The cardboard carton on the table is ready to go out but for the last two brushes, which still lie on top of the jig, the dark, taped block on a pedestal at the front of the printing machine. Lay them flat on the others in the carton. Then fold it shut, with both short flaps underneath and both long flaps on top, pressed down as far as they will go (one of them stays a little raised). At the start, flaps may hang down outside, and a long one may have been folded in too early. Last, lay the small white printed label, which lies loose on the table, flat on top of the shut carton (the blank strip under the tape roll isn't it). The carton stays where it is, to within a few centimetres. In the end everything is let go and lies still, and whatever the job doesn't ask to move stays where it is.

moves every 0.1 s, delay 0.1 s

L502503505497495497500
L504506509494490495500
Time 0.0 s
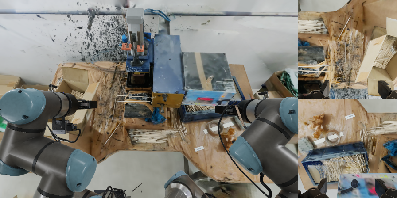C560 R579647323500588548400498504087 L433645328501588548400500501087

L507512517489481490500
L509516524485473486500
L512520530482466482500
L513523534479461479500
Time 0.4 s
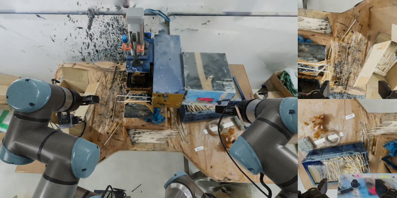C560 R579647323500588548400498504087 L435647331501591542401507487087

L515524536477458478500
L515525538476457477500
L516527538475456477500
L517528539475455476500
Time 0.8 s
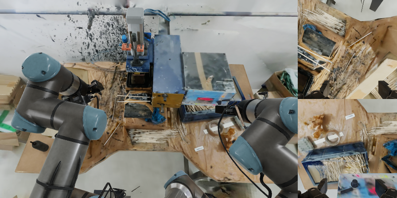C560 R579647323500588548400498504087 L438653340507596525414519453087

L519532539475455476500
L521535539475455476500
L525541538475455476490
L528547537475455476490
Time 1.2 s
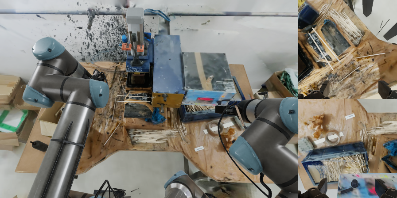C560 R579647323500588548400498504087 L443660349520597510442520421087

L530551534476457477483
L532554531478460479483
L528550525481466482485
L525544520484472485490
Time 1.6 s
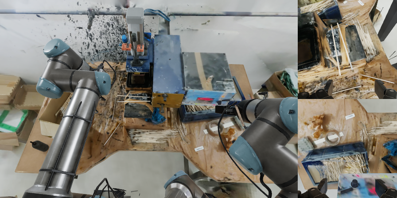C560 R579647323500588548400498504087 L450672357537593501477510403075

L517531513489481490494
L510520508493488494500
L505511504496493497500
L502506502498497498500
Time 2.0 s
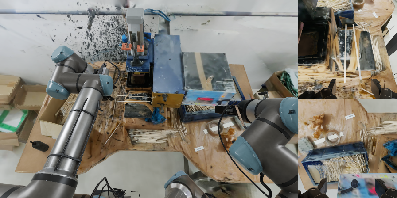C560 R579647323500588548400498504087 L455680361546589499496501400067

L501503501
L500502501
hold
hold
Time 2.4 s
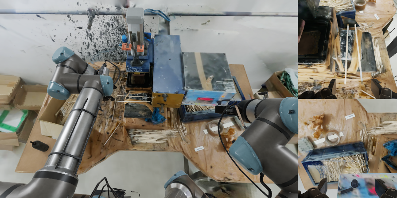C560 R579647323500588548400498504087 L455681361547588499498500400067

hold
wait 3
L512511498500500505496
L523522497500500509500
L529530496500500511492
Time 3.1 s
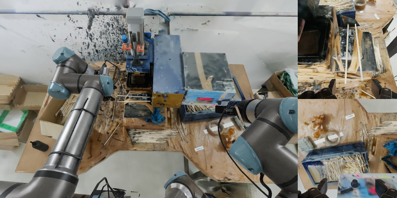C560 R579647323500588548400498504087 L456682361546589499498500400067

L531532496500500510492
L523527497501500507494
L515521498501500505495
L509513499501500502483
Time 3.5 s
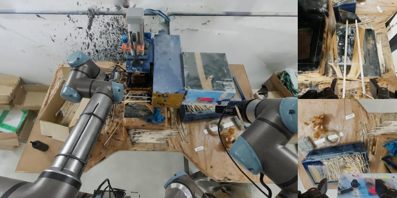C560 R579647323500588548400498504087 L463690361539592499498500400060

L504507499500500501484
L502503499500500501470
L501501500500500500470
L501500500500500500460
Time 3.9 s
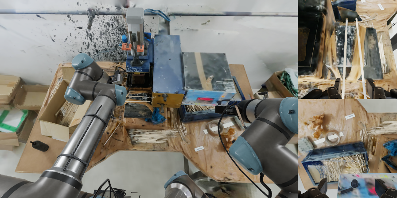C560 R579647323500588548400498504087 L464692360538593499498500400047

L501500500500499500460
L501500500500499500465
L501500500500500500471
L500500500500500500481
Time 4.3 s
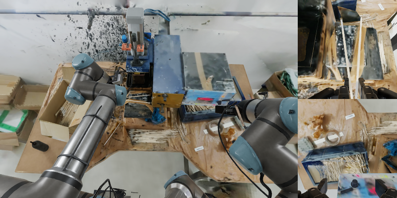C560 R579647323500588548400498504087 L464692360537593499498500400014

L500499500500500500492
L500499500500500500492
L500499500500500500492
L495492500
L491485500
L473479501
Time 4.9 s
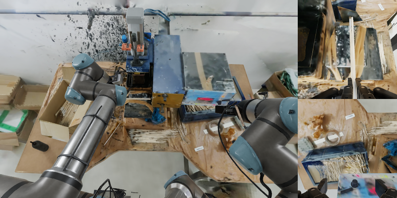C560 R579647323500588548400498504087 L464692360537593499498500400008

L456476501
L439477501500496500492
L426479500500492500492
L415486499500480500492
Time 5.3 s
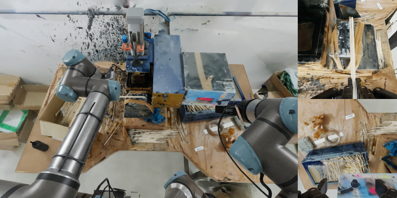C560 R579647323500588548400498504087 L455687361537593499499500400008

L408492499500470500492
L404497498500460501492
L401501497500453501492
L401503496500450501492
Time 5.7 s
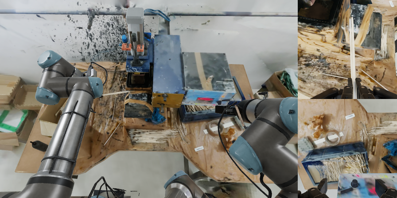C560 R579647323500588548400498504087 L437684361537593506516500401008

L400504496500448501492
L400504496500447500492
L400504496500446500492
L401505496500447500492
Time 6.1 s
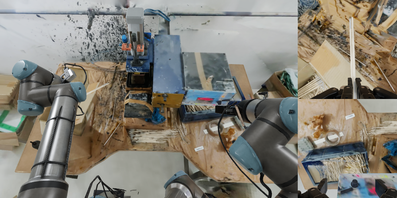C560 R579647323500588548400498504087 L410685360529593522560500420008

L402505496500448500492
L411506496499454500492
L420505496499459500492
L443504497499471500492
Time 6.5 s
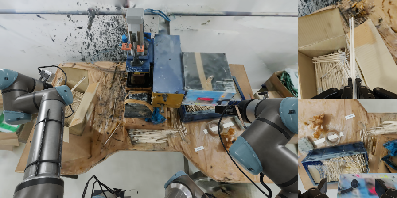C560 R579647323500588548400498504087 L387686359518593532588500452008

L462502498500481500492
L479501499500490500492
L489501499500495500492
L494501500
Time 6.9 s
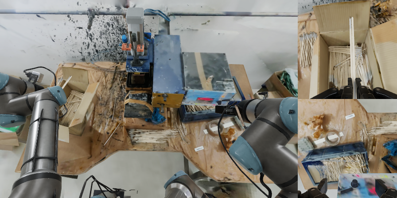C560 R579647323500588548400498504087 L377686359511593534595500469008

L497501500
L498500500
hold
hold
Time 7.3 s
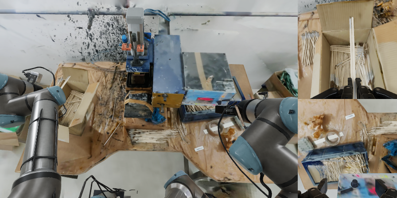C560 R579647323500588548400498504087 L375687359511593534596500471008

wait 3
L501523500
L500545500
L500568500
L500583500
L500589499
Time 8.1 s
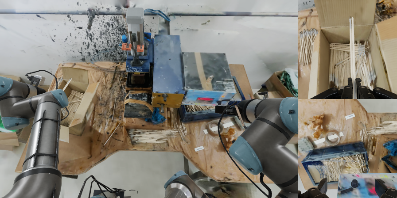C560 R579647323500588548400498504087 L375695359511593534596500471008

L500591499
L501589498
L501587498
L501577498
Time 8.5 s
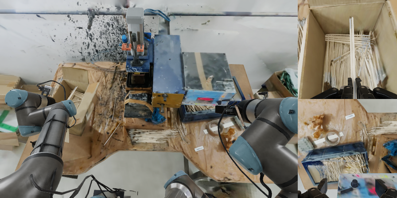C560 R579647323500588548400498504087 L375716359511593534596500471008

L501567498
L501549498
L501533499
L501520499500499500514
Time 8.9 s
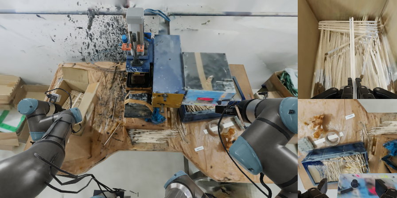C560 R579647323500588548400498504087 L375733359511593534596500471008

L500511499500499500512
L500506499500499500512
L500503499500499500512
L501502499500500500508
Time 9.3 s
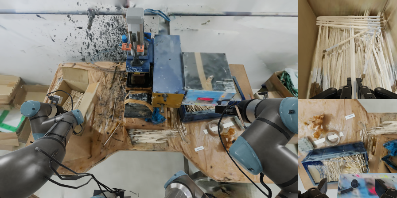C560 R579647323500588548400498504087 L375736359510593534596500471011

hold
hold
hold
hold
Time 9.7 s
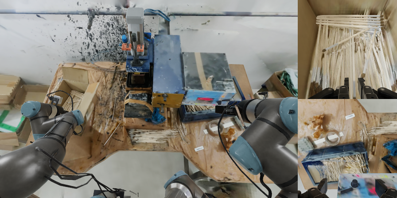C560 R579647323500588548400498504087 L375737359510593534596500471020

hold
L500488501
L500477501
L499454501500500500493
L499434501500500500493
L500417504500500500483
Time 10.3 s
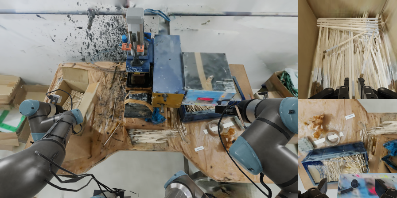C560 R579647323500588548400498504087 L375732358511594534596500471020

L502406506500500501483
L507402517498499501485
L512401527496499502487
L517404538494498502493
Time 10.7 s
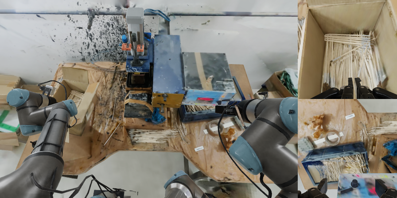C560 R579647323500588548400498504087 L376712361510594533596500471005

L521408547493498502500
L526421560491498502500
L531434570490498503500
L535456580488498503500
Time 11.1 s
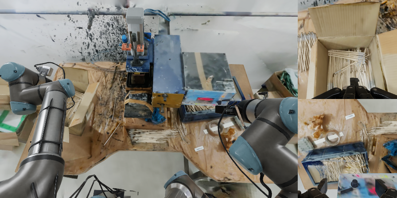C560 R579647323500588548400498504087 L381690372508596528596500472001

L538472587487498504500
L540485592486498504500
L541493594486497504500
L542498595486497504500
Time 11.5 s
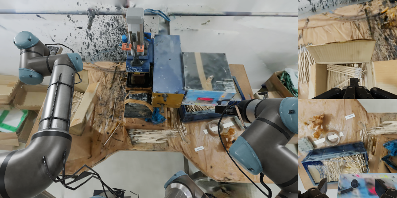C560 R579647323500588548400498504087 L389682392505598517597499474001

L542500594486497504500
L538502585487498504500
L533502575488498503500
L524502552492499502500
